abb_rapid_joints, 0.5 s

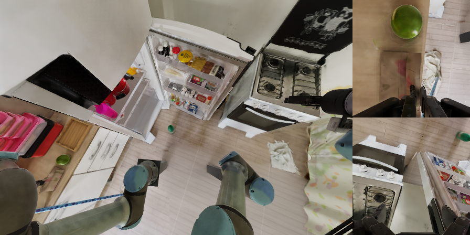R joints 44 -126 111 -96 -71 -40, 376 -373 410, 46 0 -89, 3 100 2, 87. L joints 177 -66 94 -116 -90 -81, -102 918 109, -1 -4 -100, -19 -98 4, 9. Camera 126 82 850, 31 7 -95, 9 -100 -4
T_ROB_R: MoveAbsJ [43.9,-125.9,111.3,-95.9,-71.0,-39.7], vmax, fine, tool0;
T_ROB_R: g_MoveTo 87.1;
T_ROB_L: MoveAbsJ [176.9,-66.3,93.7,-115.8,-90.0,-81.2], vmax, fine, tool0;
T_ROB_L: g_MoveTo 8.8;

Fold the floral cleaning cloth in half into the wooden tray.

T_ROB_L: MoveAbsJ [176.5,-63.3,89.8,-114.2,-89.5,-81.7], vmax, fine, tool0;
T_ROB_L: g_MoveTo 0.5;
